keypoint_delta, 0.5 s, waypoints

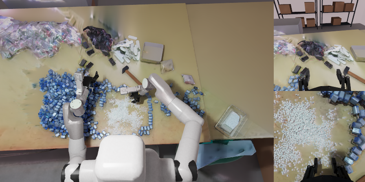R -33 1221 437, -44 90 -5, -17 -3 98, 36. L -292 1026 535, 11 26 96, 99 -3 -11, 70. Camera 1291, 0 93 38, 100 0 0

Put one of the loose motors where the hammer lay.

R474502383595518499541520461
